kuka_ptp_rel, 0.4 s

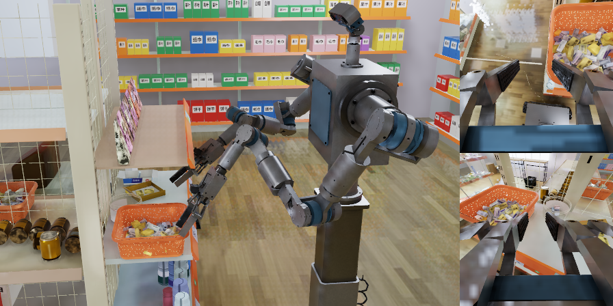R joints 118 -48 -116 -109 42 54 11, 544 -245 146, 78 35 -52, 42 -91 1, 34. L joints -110 -112 151 -91 30 108 -56, 530 99 130, 58 14 -81, 11 -99 -10, 62. Torso joints 267. Base. Camera 522 1490 886, -10 -93 -34, -99 10 0

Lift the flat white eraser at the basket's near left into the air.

R: GRIP(34.3)
L: GRIP(62.0)
SET_base({forward 0.0, left -18.7, turn_left 0.00})
